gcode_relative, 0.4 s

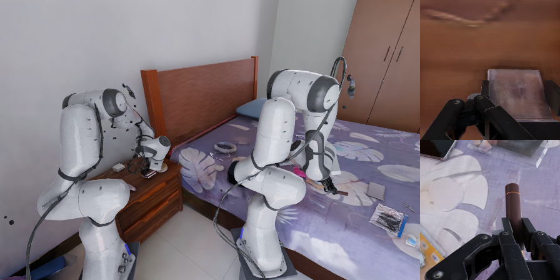R 132 -755 118, -19 -67 -72, -87 46 -19, 19. L 571 224 34, 40 41 -82, 72 -69 0, 67. Camera -535 -9 794, 88 -14 -45, -16 -99 0

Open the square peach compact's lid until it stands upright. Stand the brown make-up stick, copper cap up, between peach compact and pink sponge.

T1 G91 G1 X76.6 Y37.2 Z62.4 A-1.6 B-14.0 C-2.9 S0.3
T2 G91 G1 X7.5 Y7.7 Z5.8 A-12.8 B12.6 C-1.5 S26.9
